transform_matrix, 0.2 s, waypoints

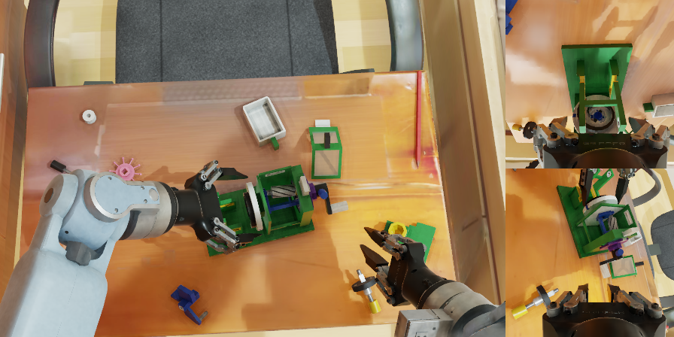R 314 -180 83, 63 34 -70, 77 -18 61, 27. L 377 -16 67, 17 -69 -70, 98 19 4, 89. Camera 102 -2 1099, 31 -2 -95, -5 -100 0
right matrix: -0.084 0.775 0.627 0.314 0.923 -0.176 0.341 -0.180 0.374 0.608 -0.700 0.083; gripper: 0.027
left matrix: -0.104 0.980 0.167 0.377 0.696 0.192 -0.692 -0.016 -0.710 0.045 -0.702 0.067; gripper: 0.089

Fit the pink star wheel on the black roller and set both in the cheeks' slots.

right matrix: 0.061 0.776 0.627 0.294 0.885 -0.333 0.326 -0.180 0.462 0.535 -0.707 0.086; gripper: 0.028
left matrix: -0.104 0.980 0.168 0.377 0.696 0.192 -0.691 -0.016 -0.710 0.045 -0.703 0.067; gripper: 0.090
